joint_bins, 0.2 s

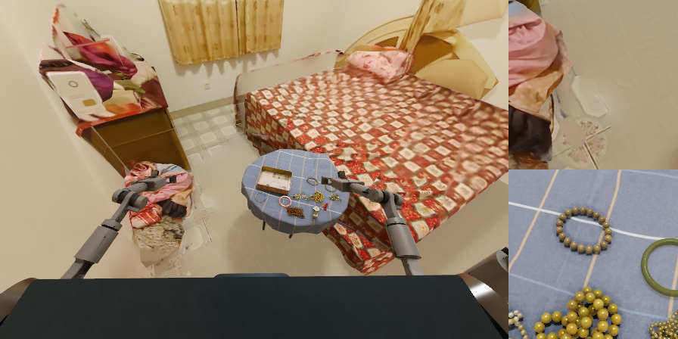R joints -97 97 111 -98 26 45 -13, 609 -417 184, 74 3 -67, 2 -100 -2, 81. L joints 74 104 -95 -80 9 44 -19, 612 440 195, 75 0 -66, 1 -100 1, 81. Torso joints 180. Base. Camera 60 -1 911, 64 -1 -77, -1 -100 1

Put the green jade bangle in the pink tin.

128 128 128 128 128 128 128 255 128 128 128 128 128 128 128 255 128 135 132 132
